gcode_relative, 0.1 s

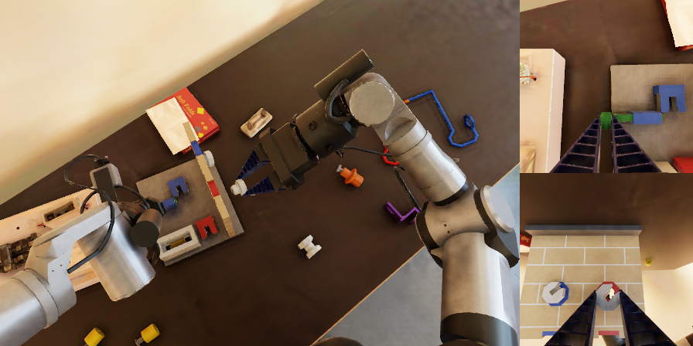R 417 -82 116, -3 80 -61, -100 -5 -2, 30. L 472 133 51, 49 1 -87, 2 -100 0, 14. Camera 191 -20 810, 32 -14 -94, -39 -92 0

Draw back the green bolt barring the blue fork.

T1 G91 G1 X0.0 Y0.0 Z0.0 A0.0 B0.0 C0.0 S0.0
T2 G91 G1 X0.0 Y0.0 Z0.0 A0.0 B0.0 C0.0 S37.2
